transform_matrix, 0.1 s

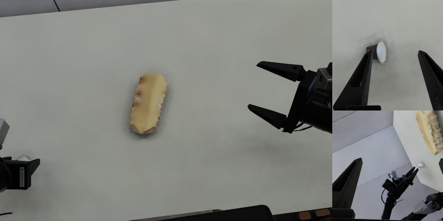R 277 -168 177, 62 73 -29, -44 1 -90, 97. L 221 310 67, 47 -10 -88, -19 -98 1, 59. Camera 67 30 660, 36 -4 -93, -12 -99 0
right matrix: 0.657 -0.436 0.616 0.277 -0.681 0.008 0.732 -0.168 -0.324 -0.900 -0.291 0.177; gripper: 0.097
left matrix: 0.860 -0.190 0.473 0.221 -0.163 -0.982 -0.098 0.310 0.483 0.007 -0.876 0.067; gripper: 0.059

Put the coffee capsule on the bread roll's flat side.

right matrix: 0.657 -0.436 0.615 0.277 -0.681 0.008 0.732 -0.168 -0.324 -0.900 -0.292 0.177
left matrix: 0.864 -0.098 0.495 0.208 -0.082 -0.995 -0.052 0.336 0.497 0.005 -0.868 0.064; gripper: 0.056
